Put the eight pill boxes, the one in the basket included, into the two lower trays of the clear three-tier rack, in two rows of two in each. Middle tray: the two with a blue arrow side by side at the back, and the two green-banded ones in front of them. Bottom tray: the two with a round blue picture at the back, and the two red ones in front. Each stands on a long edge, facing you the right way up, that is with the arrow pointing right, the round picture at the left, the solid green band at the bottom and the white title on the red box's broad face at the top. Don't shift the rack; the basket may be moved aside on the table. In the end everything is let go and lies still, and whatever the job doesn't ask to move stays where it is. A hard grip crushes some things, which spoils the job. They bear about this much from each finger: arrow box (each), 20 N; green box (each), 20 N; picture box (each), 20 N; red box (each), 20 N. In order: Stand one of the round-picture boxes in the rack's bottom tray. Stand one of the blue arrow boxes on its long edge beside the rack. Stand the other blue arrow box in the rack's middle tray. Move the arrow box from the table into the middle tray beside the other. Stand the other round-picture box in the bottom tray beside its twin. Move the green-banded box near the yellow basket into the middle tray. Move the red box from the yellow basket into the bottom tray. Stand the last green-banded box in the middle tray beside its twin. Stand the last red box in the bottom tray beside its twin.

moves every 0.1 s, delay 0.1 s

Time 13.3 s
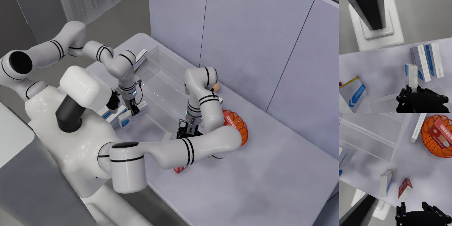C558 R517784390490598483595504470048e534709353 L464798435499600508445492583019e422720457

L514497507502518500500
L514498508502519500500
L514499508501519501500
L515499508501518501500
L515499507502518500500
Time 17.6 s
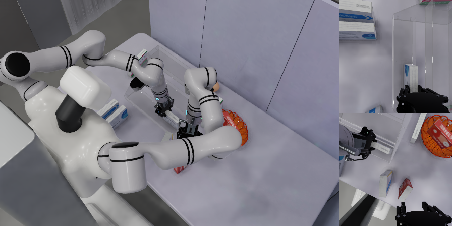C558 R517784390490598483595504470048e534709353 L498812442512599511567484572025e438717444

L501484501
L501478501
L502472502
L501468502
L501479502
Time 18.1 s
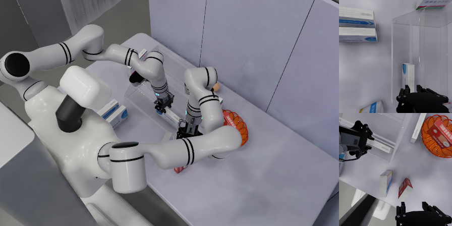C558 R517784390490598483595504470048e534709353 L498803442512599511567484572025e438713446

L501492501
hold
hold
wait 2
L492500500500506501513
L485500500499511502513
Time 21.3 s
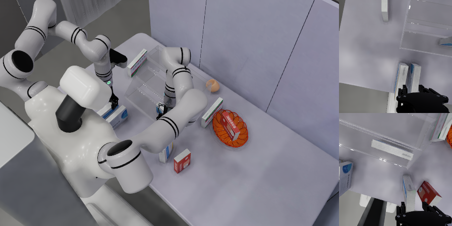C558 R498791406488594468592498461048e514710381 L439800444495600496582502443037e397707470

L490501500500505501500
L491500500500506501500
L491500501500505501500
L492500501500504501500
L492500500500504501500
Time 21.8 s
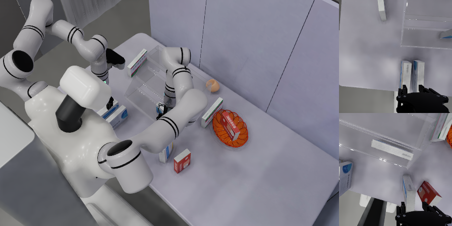C558 R498791406488594468592498461048e514710381 L434800444493600496576503436037e394706470

L493500500499504501500
L492501500499504501500
L494501500
L496500500
hold
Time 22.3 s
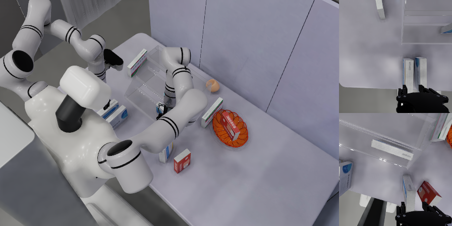C558 R498791406488594468592498461048e514711381 L431800444492600496573503432037e393706471

hold
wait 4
R499510497
R498520495
R497525493500500500495
R497525494500500500495
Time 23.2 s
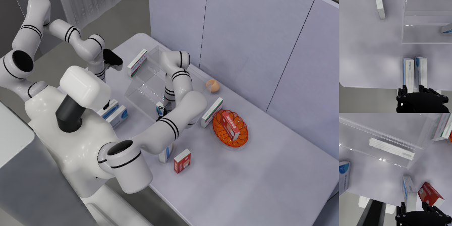C558 R498796405489594468592498461047e514713380 L431800444492600496573503431037e392706471

R498521495500501500490
R498516495500501501491
R499509497500500501490
R499503499500500500490
R499501500500501500490
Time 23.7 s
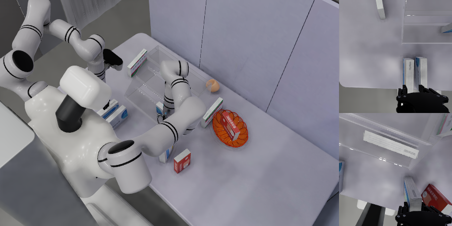C558 R497804403489594468592498461032e514717378 L431800444492600496573503431037e392706471

R500500500500500500490
R500500500500500500490
R500500500500500500490
R500500500500500500490
R500500500500500500495
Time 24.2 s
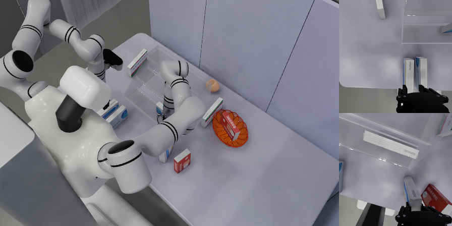C558 R497804403489594468592498461023e514717378 L431800444492600496573503431037e392706471

R500500500500500500495
R500495500500500500495
R500490500500500500505
R500479500
R500472501
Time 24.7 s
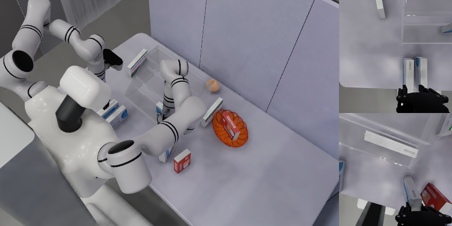C558 R497801403489594468592498461023e514716378 L431800444492600496573503431037e392706471

R501481501
R502493501
hold
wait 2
R498496501505499501500
R496493502510497502500
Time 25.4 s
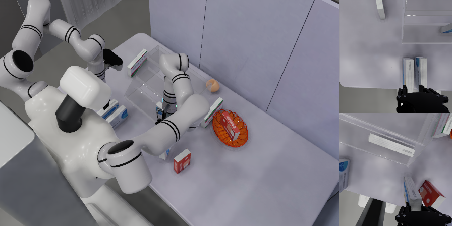C558 R496795403489594469592498462023e517714377 L431800444492600496573503431037e392706471

R497493501515496502500
R497493501518495502500
R496495501518495503500
R496496502518495503500
R496498502518495502500
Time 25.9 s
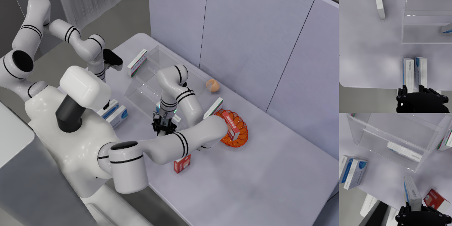C558 R493791404487599495596511473023e527717362 L431800444492600496573503431037e392706471

R496499501518495502500
R495502501518495503500
R494503502518495503500
R494506501518496503500
R493507500518495503500
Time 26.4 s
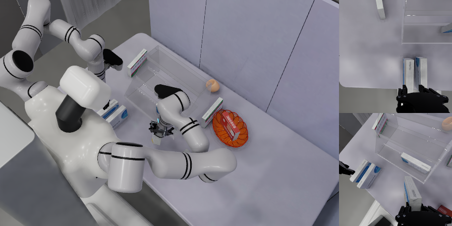C558 R490791406482595526597522490023e530724340 L431800444492600496573503431037e392706471

R494509499518495503500
R494509500518496503500e477519441
R494511499517496504500e471515443
R492511499517496504500
R493512498517497504500
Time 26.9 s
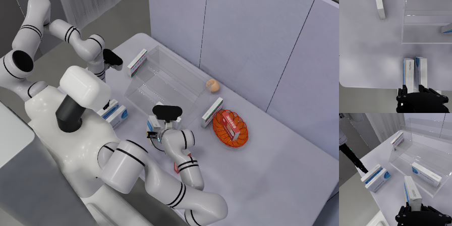C558 R486795407473580553596525510023e522732313 L431800444492600496573503431037e392706471

R494512497517497504500
R496513497517497503500
R496512498516498503500
R500508499509501503500
R501510501510502503500
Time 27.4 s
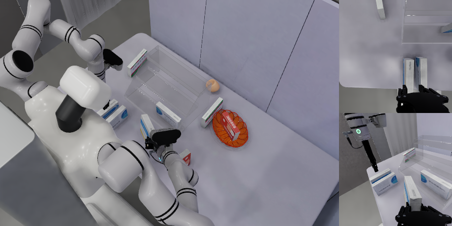C558 R483801407465561571594522527023e512731298 L431800444492600496573503431037e392706471

R498513502516498499500
R496518502517500500500
R494516505518501500500
R494515506514502499500
R495512506511503499500
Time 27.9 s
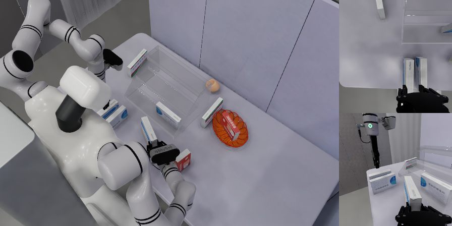C558 R484809407466543583593506535023e493743298 L431800444492600496573503431037e392706471

R497506505506502500500
R498506503504502500500
R500507503504501498500
R499509502503501499500
R499504503
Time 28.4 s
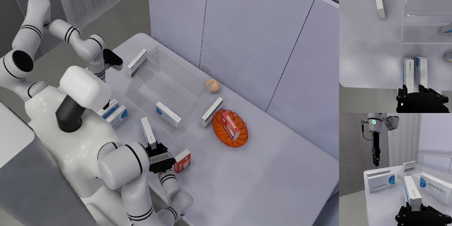C558 R483815408469536588594499533023e484748304 L431800444492600496573503431037e392706471

R499503503
R500504502
R500505501501500500500
R500504502
R499504502
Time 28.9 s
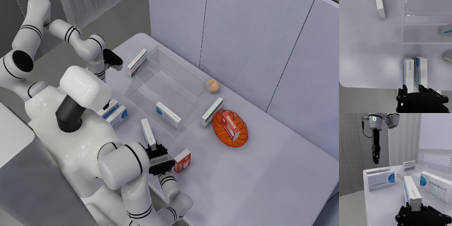C558 R483817409469535589594499533023e484750307 L431800444492600496573503431037e392706471

R499502502
R500500501501500500518e507499500
R500499501501500500518e507498498
R501501500500500500513
hold
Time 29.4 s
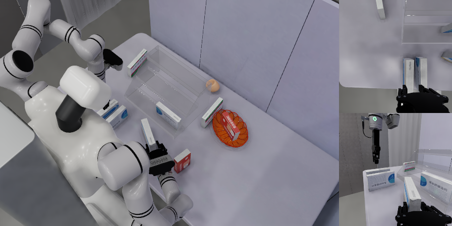C558 R483818409469534589594498533038e486750308 L431800444492600496573503431037e392706471

hold
hold
hold
hold
hold
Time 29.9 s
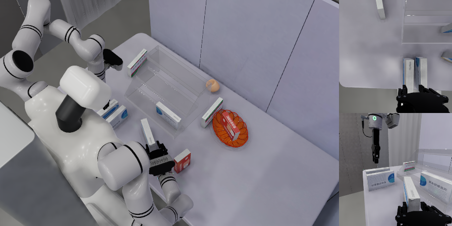C558 R483818409470534589594498533040e486750307 L431800444492600496573503431037e392706471

hold
R500491500
R500482500
R500475498501502501500
R501472496502503503500
R505473499503505503507
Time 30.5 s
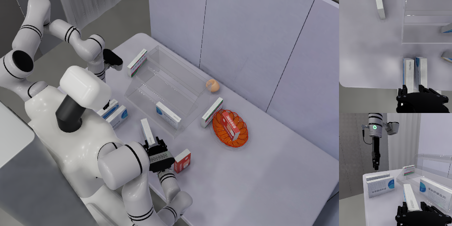C558 R482809410470532590595499532040e485748303 L431800444492600496573503431037e392706471

R511476503503506503507
R521483509501509501505
R531488513499512498500
R530492511499511497500
R529493513495512494500
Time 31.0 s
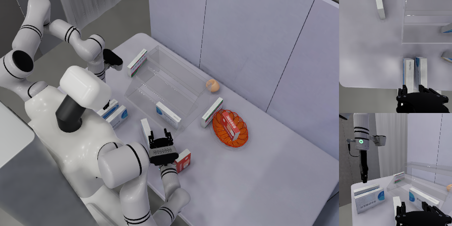C558 R491799414482529594598500519047e483745298 L431800444492600496573503431037e392706471

R530493518491514492500
R518494511495508493500
R505498505492503493500
R500496502492502496500
R499480510495500491500
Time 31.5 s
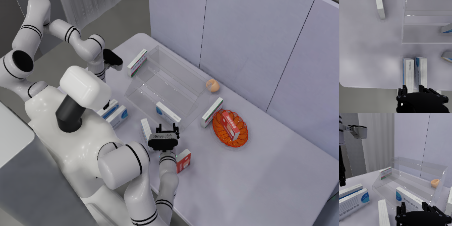C558 R498797420498541591600495504047e494741298 L431800444492600496573503431037e392706471

R504493502492502493500
R498495498486499494500
R495495495482497496500
R490492497482493500500e545463551
R493496494482492501500e534458546
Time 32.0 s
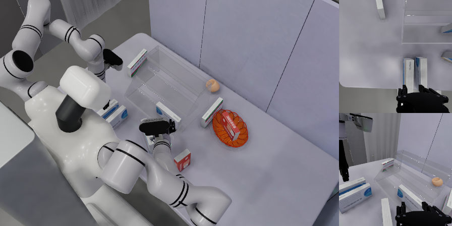C558 R495793420500560580599488509047e527725316 L431800444492600496573503431037e392706471

R492501494483492502500
R490505496483491501500
R485515497483491500500
R481519500484492499500e499486551
R483514501489494500500e495500531
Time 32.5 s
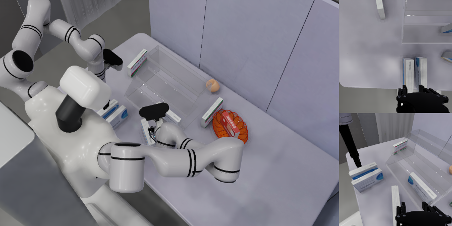C558 R489798417489582557596495526047e537707340 L431800444492600496573503431037e392706471

R485511502493498500500
R489513502495499499500
R487512502496498499500
R491510501496499499500
R492508500497499499500e494514505
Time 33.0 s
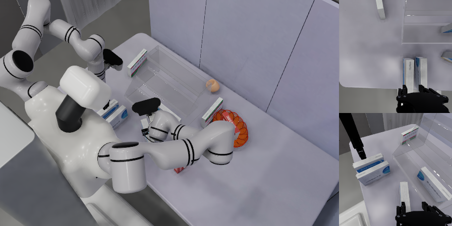C558 R483804417488588546595497531047e534710352 L431800444492600496573503431037e392706471

R494507500497499499500e495516500
R494506499
R495505500498500501500
R495505500498500500500
R495504501
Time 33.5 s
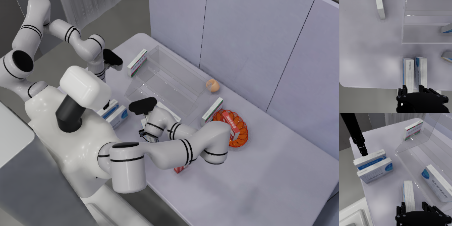C558 R481807417488590542595498532047e532714355 L431800444492600496573503431037e392706471

R495504500498499500500e496510500
R499502500e498508498
hold
hold
hold
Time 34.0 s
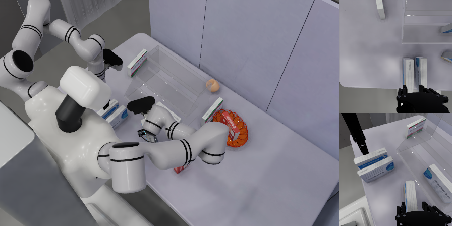C558 R479808418488591540594498533047e531716355 L431800444492600496573503431037e392706471

hold
L500511499
L499521499
L498526497
L499526497
L500521497499501499500
L500517497
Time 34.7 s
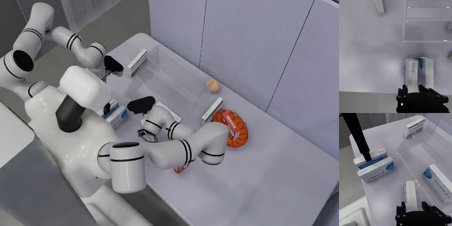C558 R479808418488591540594498533047e531717355 L431810444492600496572503431037e392712469

L500509499500500500495
L500503499500500500495
L500500500500500500490
L500500500500500500490
L500500500500499500490
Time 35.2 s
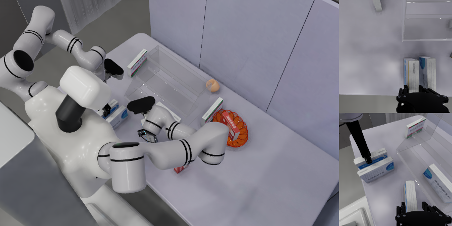C558 R479808418488591540594498533047e531717355 L431813443492600496572503431029e392714469

L500500500500499500490
L500500500500500500490
L500500500500500500490
L500500500500500500495
L500500500500500500495
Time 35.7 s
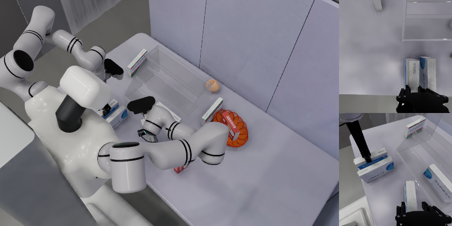C558 R479808418488591540594498533047e531717355 L431813443492600496572503431023e392714469

L500495500500500500495
L500490500500500500505
L500480500
L500472501
L500481502
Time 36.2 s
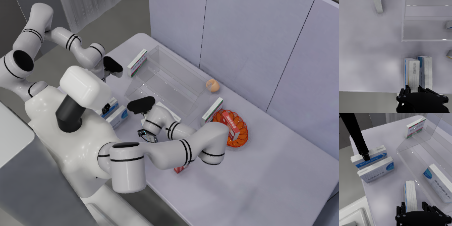C558 R479808418488591540594498533047e531717355 L431807443492600495572502431023e392711469

L500494502
hold
hold
L502493508501505501500
L505487516502511501500
L511481524503515501500
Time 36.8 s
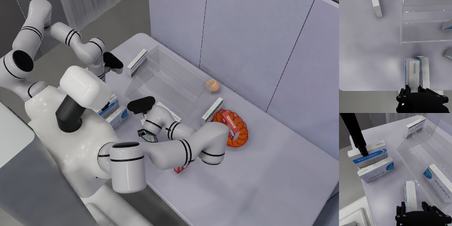C558 R479808418488591540594498533047e531717355 L431803445492600497568503427023e393707470

L513478526504517501500
L518477525504518500500
L519478522504518501500
L523479518503518501500
L526480515503519500500
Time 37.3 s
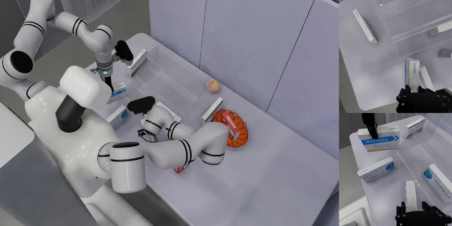C558 R479808418488591540594498533047e531717355 L439792457490599506541509409023e399699471

L530482511503519500500
L532484508502518500500
L534486506502519500500
L534487506502519500500
L535488506502519499500
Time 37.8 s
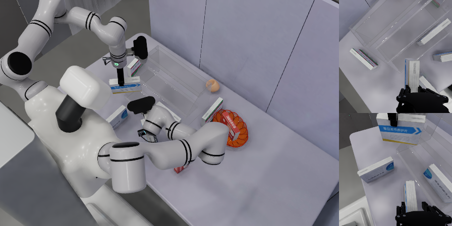C558 R479808418488591540594498533047e531717355 L454784462493599513508513401023e410694469

L535489506502519499500
L536491507502519499500e522502491
L536493507502518499500e521503490
L531496508502518500500
L529497509502519500500
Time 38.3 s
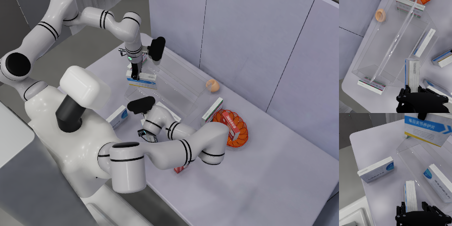C558 R479808418488591540594498533047e531717355 L471780466499599517474516405023e420694464

L524500513502519500500
L518502516502518500500
L510506518502517500500
L506508519502516500500
L502514519502512501500
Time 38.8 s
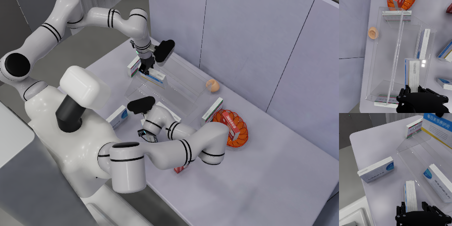C558 R479808418488591540594498533047e531717355 L480781473505598520443519420023e424694462

L502518519502510501500
L503522512501506501500
L504523508
L504519505
L503515504
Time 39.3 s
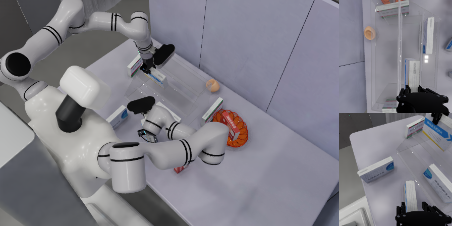C558 R479808418488591540594498533047e531717355 L482789481506598521434520428023e424699462

L502509502
L501505500
L500502500500501500514
L499501501500501500505
L500497501
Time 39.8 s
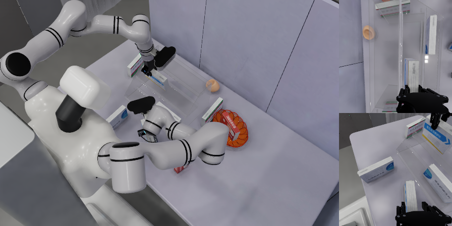C558 R479808418488591540594498533047e531717355 L483793481507598521433520428028e425701461

L500492501
L501484501
L501478501
L502472501
L502469501
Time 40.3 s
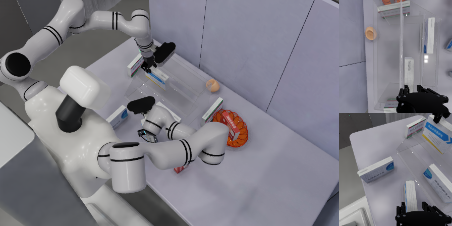C558 R479808418488591540594498533047e531717355 L483786481506598521433519428028e425698462

L502480502
L501493501e499501501
hold
hold
hold
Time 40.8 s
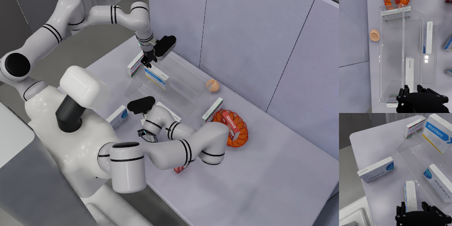C558 R479808418488591540594498533047e531716356 L483780482507598521433520428028e425695462

hold
hold
R500493499499501499500 L495501495499495499516
R500487498497501498500 L490502490498489499516
R500480499496500497500 L485503486498485499511
R501477498495500496500 L483504484497483499500
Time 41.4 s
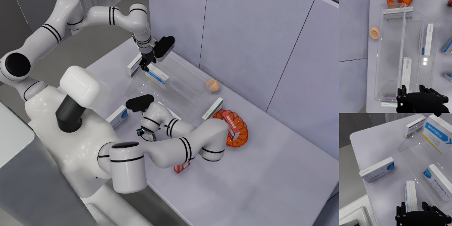C558 R479805416489592537595498532047e531714358 L481781479506598520442519421042e423696463

R501485499497500497500 L482505483497482499500
R501495501 L481505484497481499500
R502500500 L482506483497482498500
L482507484497482498500
L481508484497482499500
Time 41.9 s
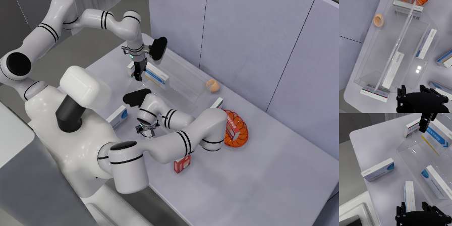C558 R479800416492594534595496532047e530710362 L472784469503599515472516405043e418698465

L482508484497482499500
L482509484497482499500
L482509484497481499500
L482509484497481499500
L483509483497482499500e487516502
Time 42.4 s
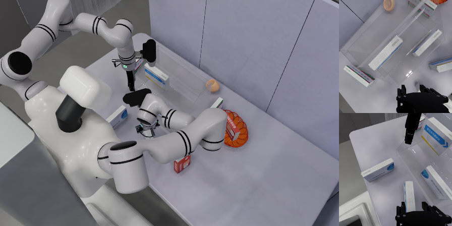C558 R479800416492594534595496532047e530710363 L463788460500599510506510401043e412702467

L482510483497482499500e486517502
L481512482497482499500
L482511483497482499500
L483511483497482498500
L483511482497482498500
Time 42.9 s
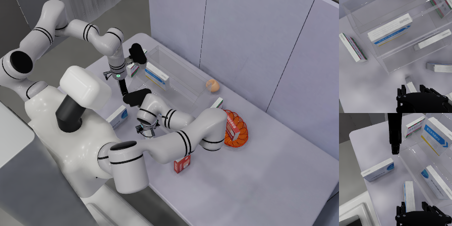C558 R479800416492594534595496532047e530710363 L454793451500600505539504408043e406708468

L483511482497482499500
L490506490498490499500
L491506491498492499500
L491506491499488499500
L490506490498489499500
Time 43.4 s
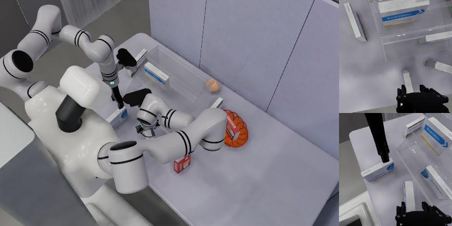C558 R479800416492594534595496532047e530710363 L447797444501600501561500420043e400713468

L493504494499494499500
L495504495499494500500
L495503496499494500500
L495503495499495500500
L496503496500496499500
